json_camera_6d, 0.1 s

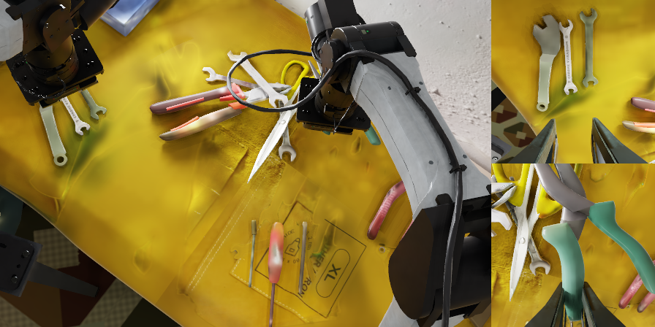R 124 -62 821, 0 25 97, 99 14 -4, 16. L -253 -105 750, -17 22 96, 85 -46 26, 31. Camera 845, 14 -27 -95
{"right": {"position": [0.124, -0.062, 0.821], "rotation": [0.144, -0.958, 0.248, 0.990, 0.138, -0.040], "gripper": 0.016}, "left": {"position": [-0.253, -0.105, 0.750], "rotation": [-0.501, -0.859, 0.104, 0.848, -0.463, 0.257], "gripper": 0.031}}

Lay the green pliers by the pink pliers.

{"right": {"position": [0.151, -0.029, 0.814], "rotation": [0.528, -0.840, 0.121, 0.828, 0.479, -0.291], "gripper": 0.000}, "left": {"position": [-0.182, -0.125, 0.768], "rotation": [-0.538, -0.836, 0.109, 0.836, -0.513, 0.195], "gripper": 0.032}}
